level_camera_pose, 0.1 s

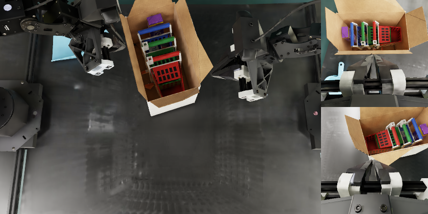R 109 588 223, -71 71 -3, -2 2 100, 0. L -105 552 278, 55 82 15, 26 0 -97, 0. Camera 802, -3 97 24, 100 3 0
R527647306429571497498502600000 L474638319555582515526500403000

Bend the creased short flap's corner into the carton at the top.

R528646297429570498496499600000
